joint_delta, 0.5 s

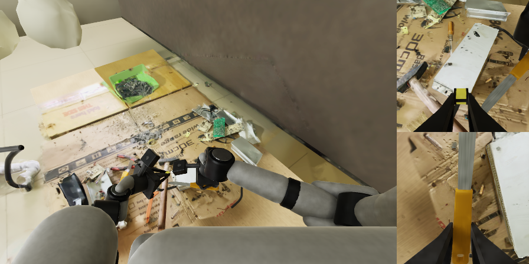R joints -16 17 -61 -106 -54 64 -77, 401 43 123, -3 15 -99, 100 0 -3, 19. L joints 40 21 17 -134 -9 21 -59, 425 176 150, 59 -61 -52, -71 -70 2, 14. Torso joints 16. Base. Camera 63 59 735, 70 0 -72, 0 -100 0

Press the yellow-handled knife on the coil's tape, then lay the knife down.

R566521442460454665547481 L428543390473390677519496 B500500500
